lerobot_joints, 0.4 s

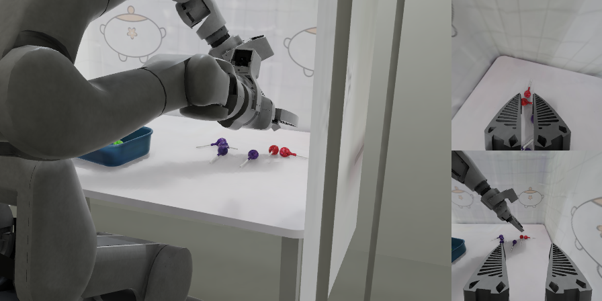R joints -144 5 9 -166 5 -24 7, 350 -262 166, 92 0 -38, -1 -100 -1, 119. L joints -19 4 104 -65 -78 41 -16, 576 -226 92, 19 -52 -83, -96 -27 -5, 31. Camera -625 -529 454, 89 32 -33, 34 -94 0
{"right_j1.pos": -143.6, "right_j2.pos": 4.8, "right_j3.pos": 8.7, "right_j4.pos": -165.7, "right_j5.pos": 4.7, "right_j6.pos": -24.4, "right_j7.pos": 7.4, "right_grip.pos": 99, "left_j1.pos": -19.2, "left_j2.pos": 4.1, "left_j3.pos": 103.9, "left_j4.pos": -65.5, "left_j5.pos": -78.4, "left_j6.pos": 41.4, "left_j7.pos": -16.5, "left_grip.pos": 26}

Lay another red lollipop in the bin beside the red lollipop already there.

{"right_j1.pos": -143.6, "right_j2.pos": 4.8, "right_j3.pos": 8.7, "right_j4.pos": -165.7, "right_j5.pos": 4.7, "right_j6.pos": -24.4, "right_j7.pos": 7.4, "right_grip.pos": 99, "left_j1.pos": -14.5, "left_j2.pos": -0.3, "left_j3.pos": 105.2, "left_j4.pos": -58.6, "left_j5.pos": -77.1, "left_j6.pos": 38.7, "left_j7.pos": -15.5, "left_grip.pos": 26}
